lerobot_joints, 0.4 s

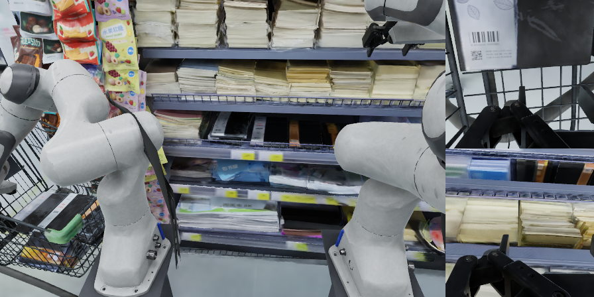R joints -5 -63 -7 -160 -4 128 -10, 352 -367 420, 51 -2 -86, 0 100 -2, 88. L joints 40 73 38 -91 -61 132 -54, 158 883 -160, 0 -14 -99, -32 -94 13, 60. Camera -527 -11 732, 81 10 -58, 9 -100 -5
{"right_j1.pos": -5.0, "right_j2.pos": -63.3, "right_j3.pos": -6.8, "right_j4.pos": -159.7, "right_j5.pos": -3.5, "right_j6.pos": 127.5, "right_j7.pos": -9.5, "right_grip.pos": 100, "left_j1.pos": 39.5, "left_j2.pos": 73.0, "left_j3.pos": 38.3, "left_j4.pos": -90.7, "left_j5.pos": -61.2, "left_j6.pos": 131.9, "left_j7.pos": -54.3, "left_grip.pos": 69}

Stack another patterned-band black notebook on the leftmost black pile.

{"right_j1.pos": -5.0, "right_j2.pos": -63.3, "right_j3.pos": -6.8, "right_j4.pos": -159.7, "right_j5.pos": -3.5, "right_j6.pos": 127.5, "right_j7.pos": -9.5, "right_grip.pos": 100, "left_j1.pos": 40.9, "left_j2.pos": 73.5, "left_j3.pos": 37.1, "left_j4.pos": -89.3, "left_j5.pos": -61.2, "left_j6.pos": 132.2, "left_j7.pos": -54.4, "left_grip.pos": 69}
